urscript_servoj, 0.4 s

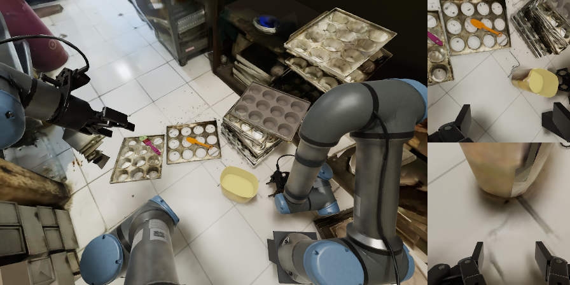R joints -82 -144 -151 24 117 -86, 275 -275 71, -7 45 -89, 100 6 -5, 59. L joints -47 -59 -115 -105 66 42, 331 284 561, 17 -40 -90, 0 -91 41, 88. Camera 76 1 1005, 45 2 -89, 3 -100 -1
servoj([-1.4361, -2.5095, -2.6371, 0.4191, 2.0470, -1.4984]) # right
rq_move(84) # right
servoj([-0.8167, -1.0283, -2.0097, -1.8364, 1.1564, 0.7379]) # left
rq_move(0) # left

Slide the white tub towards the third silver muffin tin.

servoj([-1.4570, -2.7554, -2.5684, 0.6240, 2.2505, -1.4606]) # right
rq_move(56) # right
